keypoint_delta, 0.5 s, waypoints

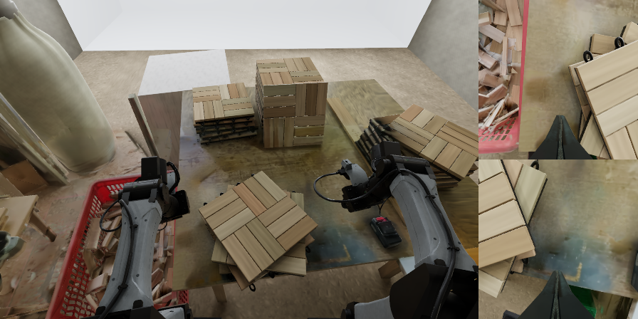R 310 619 368, -21 95 25, 95 13 29, 0. L -189 626 353, 7 93 37, 96 -17 23, 0. Camera 825, -1 75 66, 100 1 0

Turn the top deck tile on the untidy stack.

R486566536468494458464500467 L511560511514496503518500497
